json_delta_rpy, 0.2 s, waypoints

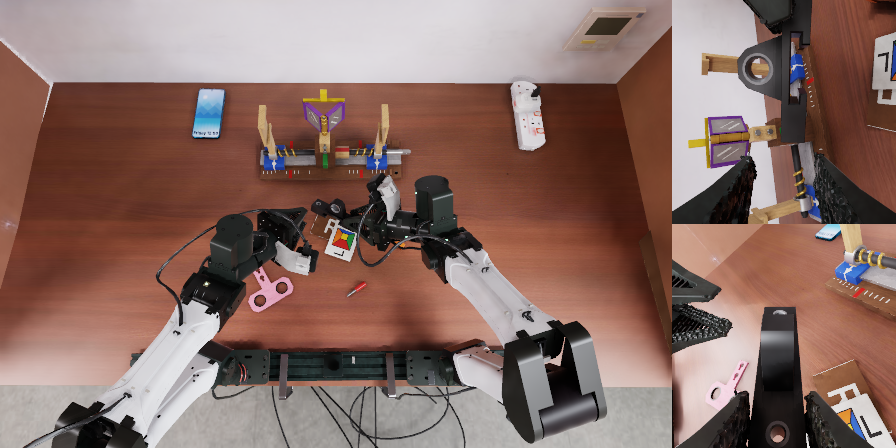R 293 -29 171, 28 86 -42, 75 -47 -47, 26. L 288 77 182, 66 -61 -44, -45 15 -88, 30. Camera 38 5 903, 31 0 -95, 0 -100 0

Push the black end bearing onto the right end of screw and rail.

{"right": {"position": {"x": 0.1, "y": 0.0, "z": 0.1}, "grip": 0.00}, "left": {"position": {"x": -2.0, "y": -1.1, "z": -4.0}, "rotation": {"roll": 0.7, "pitch": -0.1, "yaw": -1.4}, "grip": 0.35}}
